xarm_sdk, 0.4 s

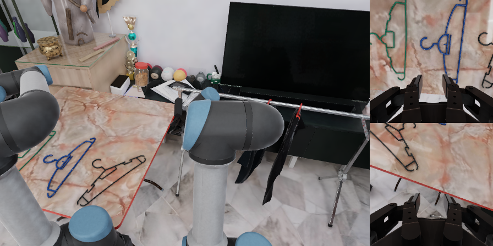R 544 110 916, 10 60 -80, 96 16 24, 40. L 329 717 1021, 4 0 -100, 0 -100 0, 33. Camera -327 -107 1710, 75 14 -65, 18 -98 0
right.set_servo_cartesian([543.5, 110.2, 916.4, 163.5, -33.9, 108.8])
right.set_gripper_position(397)
left.set_servo_cartesian([328.7, 716.7, 1021.4, 179.9, -2.1, 0.2])
left.set_gripper_position(332)

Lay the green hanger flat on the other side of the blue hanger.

finish()
